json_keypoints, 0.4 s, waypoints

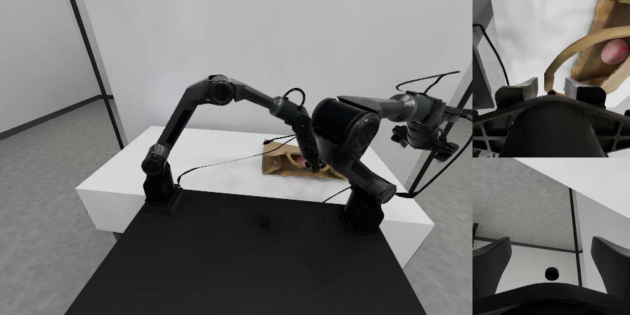R 131 -477 268, 44 -56 -70, 80 60 3, 87. L 185 -199 148, 27 -38 -88, 96 21 20, 39. Camera -482 -23 577, 84 14 -53, 17 -99 0
{"right": {"points": [78.0, -409.6, 352.2, 88.5, -508.4, 266.3, 174.1, -444.8, 269.9]}, "left": {"points": [152.2, -153.2, 254.5, 213.1, -192.6, 154.4, 156.3, -205.0, 142.3]}}

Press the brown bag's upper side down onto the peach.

{"right": {"points": [78.0, -409.7, 352.1, 88.1, -508.8, 266.2, 174.5, -444.5, 269.7]}, "left": {"points": [150.4, -145.3, 268.3, 211.4, -184.5, 168.1, 154.6, -197.0, 156.0]}}
